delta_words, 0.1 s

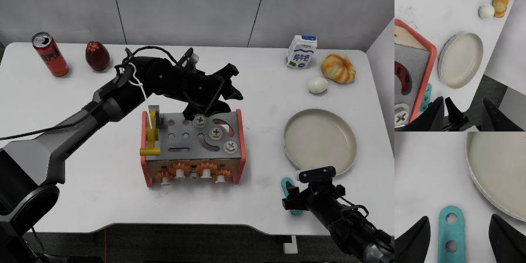R 280 781 212, -10 77 63, 97 -6 23, 51. L 88 592 341, 71 68 17, 60 -72 35, 31. Camera 851, 2 91 41, 100 -3 0

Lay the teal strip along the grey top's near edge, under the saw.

R right 0 open 1 L left 33 up 10 away 20 tipaway 9 cw 1 tipleft 3 open 1
